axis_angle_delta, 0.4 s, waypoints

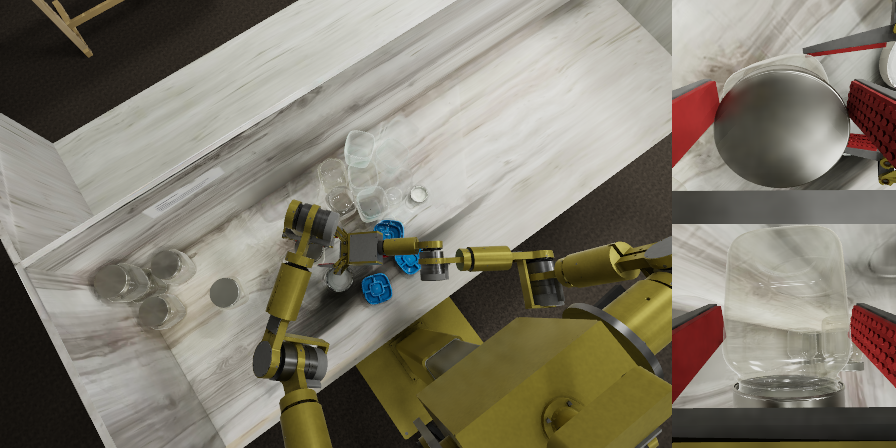R 505 126 64, 51 69 -51, -80 60 1, 79. L 541 136 114, -1 -4 -100, -72 -69 4, 80. Camera 333 186 1257, 18 -12 -98, -57 -82 0

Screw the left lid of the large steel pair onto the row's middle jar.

right rotation: 0.59 0.31 0.74 0.1; gripper: 6.7
left position: -0.6 -0.4 0.0; rotation: 0.00 0.00 -1.00 16.4; gripper: 6.7
